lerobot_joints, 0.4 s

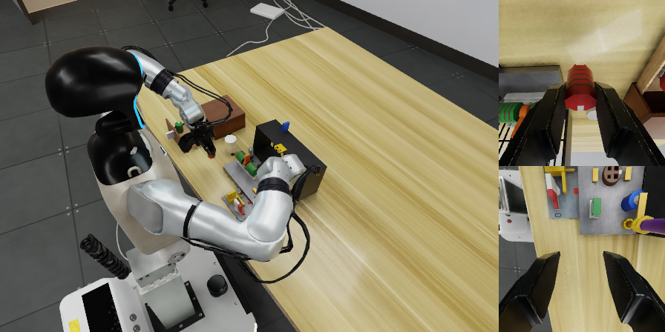R joints -72 -63 71 -15 28 48 64, 267 -114 122, -2 27 -96, 100 3 -1, 43. L joints -71 79 -95 -28 38 -22 -50, 226 163 70, 23 -2 -97, 0 100 -2, 24. Camera -16 -480 790, 33 56 -76, 86 -51 0
{"right_j1.pos": -72.2, "right_j2.pos": -63.4, "right_j3.pos": 70.9, "right_j4.pos": -14.7, "right_j5.pos": 28.0, "right_j6.pos": 48.0, "right_j7.pos": 63.9, "right_grip.pos": 55, "left_j1.pos": -71.1, "left_j2.pos": 79.4, "left_j3.pos": -94.7, "left_j4.pos": -28.3, "left_j5.pos": 38.4, "left_j6.pos": -21.8, "left_j7.pos": -50.2, "left_grip.pos": 30}

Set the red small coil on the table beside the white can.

{"right_j1.pos": -72.2, "right_j2.pos": -63.4, "right_j3.pos": 70.9, "right_j4.pos": -14.7, "right_j5.pos": 28.0, "right_j6.pos": 48.1, "right_j7.pos": 63.9, "right_grip.pos": 56, "left_j1.pos": -66.2, "left_j2.pos": 80.7, "left_j3.pos": -95.9, "left_j4.pos": -28.3, "left_j5.pos": 45.2, "left_j6.pos": -20.5, "left_j7.pos": -47.4, "left_grip.pos": 0}
